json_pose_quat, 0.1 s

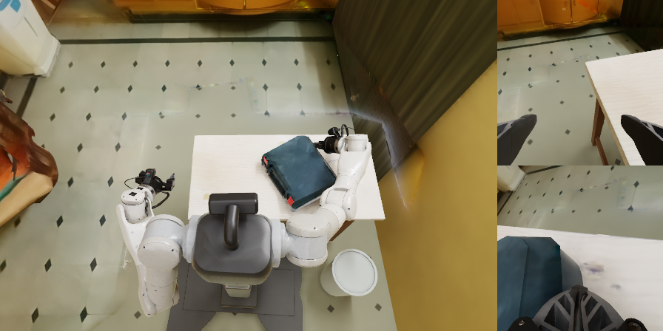R 552 -371 50, 48 52 -70, 32 -85 -42, 0. L 351 312 167, 78 -20 -59, -26 -97 -2, 82. Camera -199 -28 1311, 45 -1 -89, -1 -100 1
{"right": {"position": [0.552, -0.371, 0.050], "rotation": [0.256, -0.917, -0.095, -0.289], "gripper": 0.000}, "left": {"position": [0.351, 0.312, 0.167], "rotation": [0.050, 0.883, -0.120, 0.451], "gripper": 0.082}}

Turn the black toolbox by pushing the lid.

{"right": {"position": [0.547, -0.333, 0.048], "rotation": [0.271, -0.911, -0.142, -0.275]}}
